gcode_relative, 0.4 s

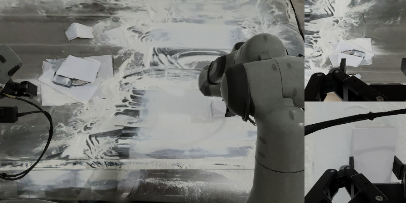R 587 -290 42, 9 1 -100, -99 -9 -9, 61. L 345 362 385, 46 -1 -89, -1 100 -2, 87. Camera -314 -26 1179, 63 1 -77, 2 -100 0

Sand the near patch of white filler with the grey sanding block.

T1 G91 G1 X-1.3 Y-70.5 Z-3.0 A0.0 B0.0 C0.0 S21.4
